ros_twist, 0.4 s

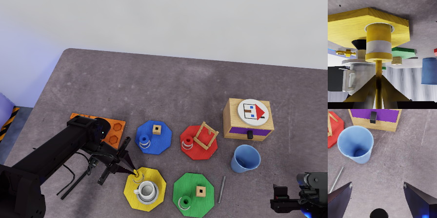R 294 -314 200, 57 8 -82, 14 -99 0, 69. L 312 120 84, -29 -79 -54, 94 -34 0, 7. Camera 152 -4 782, 51 7 -86, 12 -99 -1

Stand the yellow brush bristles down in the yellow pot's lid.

right_twist: {linear: {x: 0.000, y: 0.000, z: 0.000}, angular: {x: 0.00, y: 0.00, z: 0.00}}
right_gripper: {position: 0.070}
left_twist: {linear: {x: 0.000, y: 0.000, z: -0.009}, angular: {x: 0.00, y: 0.00, z: 0.00}}
left_gripper: {position: 0.000}
